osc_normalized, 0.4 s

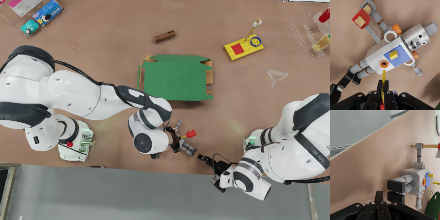R -105 -179 34, 40 65 -64, 33 55 77, 0. L -23 -48 122, 17 -41 -89, 92 39 -1, 6. Camera -145 23 1114, 26 0 -96, 5 -100 1

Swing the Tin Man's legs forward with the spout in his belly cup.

[0.000, 0.000, 0.000, 0.000, 0.000, 0.000, 1.00, 0.001, -0.009, -0.058, 0.015, 0.008, -0.001, 0.99]
